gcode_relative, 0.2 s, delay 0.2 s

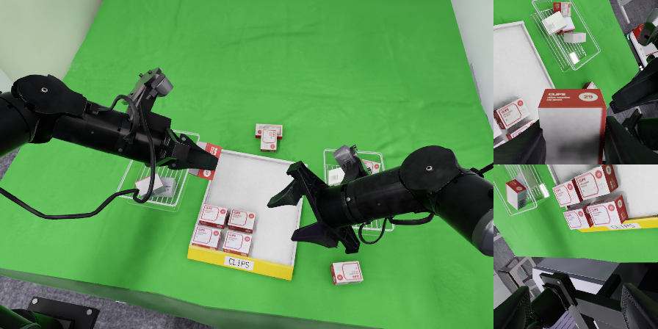R 220 -72 197, -1 70 -72, -41 -66 -64, 64. L 270 67 260, 18 -78 -60, -46 -60 65, 37. Camera 12 -38 689, 51 8 -85, 15 -99 0

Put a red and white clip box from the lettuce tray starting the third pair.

T1 G91 G1 X4.9 Y11.2 Z34.6 A7.2 B1.0 C-1.7 S64.1
T2 G91 G1 X-5.1 Y-4.6 Z24.7 A-4.2 B-5.8 C-0.4 S26.6
